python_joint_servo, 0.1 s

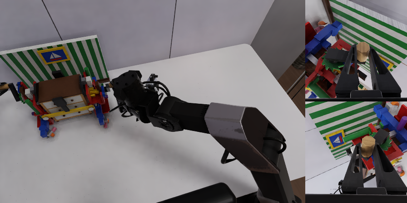R joints 47 124 -95 -5 -21 109, 443 49 165, 84 37 -41, -45 2 -89, 15. L joints 15 119 -102 23 -34 -77, 523 379 166, 74 -36 -57, 60 -2 80, 15. Camera 58 25 663, 51 -13 -85, -26 -97 0
right.servo_j([0.820, 2.164, -1.656, -0.087, -0.371, 1.908])
right.gripper.move(0.015)
left.servo_j([0.265, 2.080, -1.782, 0.404, -0.590, -1.351])
left.gripper.move(0.015)

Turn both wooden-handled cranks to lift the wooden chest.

right.servo_j([0.823, 2.180, -1.687, -0.065, -0.386, 1.907])
right.gripper.move(0.000)
left.servo_j([0.262, 2.062, -1.756, 0.396, -0.579, -1.353])
left.gripper.move(0.000)
